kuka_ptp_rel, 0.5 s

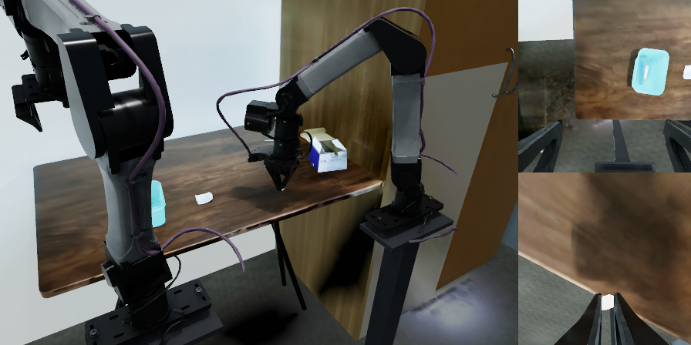R joints 45 99 61 -48 1 12, 223 -93 64, 6 4 -100, 55 -84 0, 10. L joints 12 74 90 -79 5 12, 272 353 308, 44 0 -90, -1 -100 0, 89. Camera -462 357 549, 76 -43 -48, -49 -87 0

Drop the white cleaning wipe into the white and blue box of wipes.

R: PTP_REL {A1 -1.76, A2 -1.06, A3 0.38, A4 -1.44, A5 -0.31, A6 -2.87}
R: GRIP(4.9)
L: GRIP(89.3)
